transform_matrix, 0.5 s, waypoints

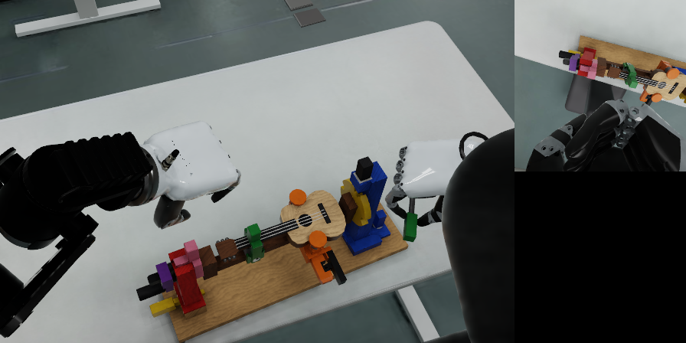R 311 -138 185, -33 35 -88, 60 80 9, 14, tips -46 127 177, -52 166 196, -52 124 145, -72 130 134, -91 136 124. L 340 148 293, -11 -6 -99, 38 -93 1, 32, tips 52 110 185, 55 179 196, 55 125 144, 76 130 135, 96 133 126. Camera -14 172 858, 56 -15 -82, -26 -97 0
right matrix: -0.728 0.599 -0.334 0.311 0.495 0.796 0.348 -0.138 0.475 0.088 -0.876 0.185; gripper: 0.014; thumb: -0.046 0.127 0.177; index: -0.052 0.166 0.196; middle: -0.052 0.124 0.145; ring: -0.072 0.130 0.134; little: -0.091 0.136 0.124
left matrix: 0.920 0.376 -0.111 0.340 0.372 -0.926 -0.059 0.148 -0.125 0.013 -0.992 0.293; gripper: 0.032; thumb: 0.052 0.110 0.185; index: 0.055 0.179 0.196; middle: 0.055 0.125 0.144; ring: 0.076 0.130 0.135; little: 0.096 0.133 0.126

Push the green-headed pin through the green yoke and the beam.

right matrix: -0.751 0.576 -0.324 0.306 0.476 0.811 0.339 -0.111 0.459 0.100 -0.883 0.204; gripper: 0.000
left matrix: 0.879 0.443 -0.176 0.338 0.432 -0.897 -0.098 0.144 -0.201 0.010 -0.979 0.295; gripper: 0.038
